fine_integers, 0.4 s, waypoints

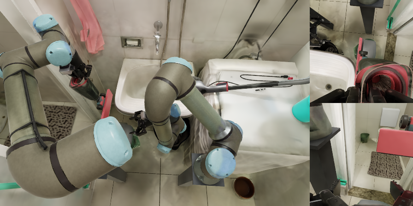R 223 137 891, -14 84 -52, 98 18 3, 87. L 352 346 1174, -4 -10 -99, -12 99 -10, 13. Camera -136 -25 1857, 48 2 -88, 6 -100 1
22275,13726,89078,-14154,-17298,-8308,8669,35170,34634,117355,1825,-30897,1589,1302

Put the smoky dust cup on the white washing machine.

29915,20106,101036,-14022,-15198,-10119,8720,35170,34634,117354,1820,-30889,1587,0
